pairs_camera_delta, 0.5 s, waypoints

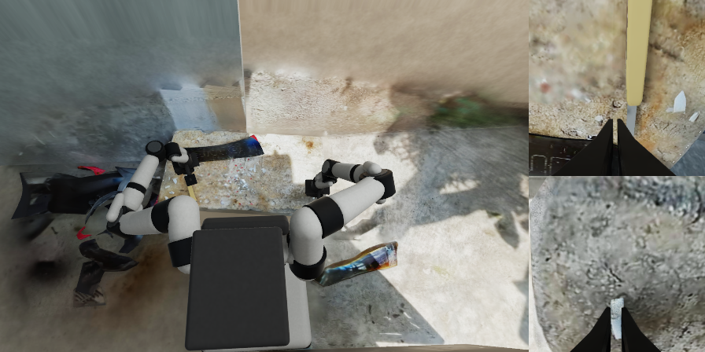R 223 86 1291, -1 46 89, -100 -4 1, 7. L -327 -16 1258, -4 45 89, -93 31 -20, 3. Camera 1201, 1 -46 -89

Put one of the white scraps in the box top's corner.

R: position x=-2 y=-2 z=+0 rotation rx=+0.4 ry=-0.3 rz=+0.4 grip=-5 | L: position x=+0 y=+0 z=+0 grip=+1
